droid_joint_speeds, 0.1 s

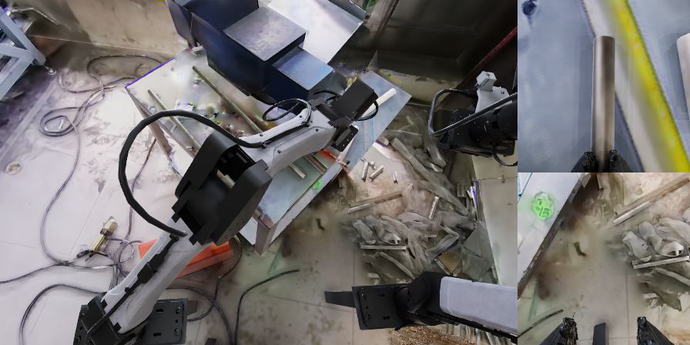R joints -19 83 70 -59 -1 -2, 297 -381 158, 30 -8 -95, -30 -95 -1, 29. L joints -51 149 128 -32 -9 -6, 425 -197 29, 49 -35 -80, -65 -76 -7, 9. Camera 48 44 591, 42 -5 -91, -6 -100 3

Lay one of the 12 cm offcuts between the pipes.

[0.00, 0.00, 0.00, 0.00, 0.00, 0.00, 0.68, -0.11, -1.08, -1.69, 0.82, 0.01, -0.05, 1.00]
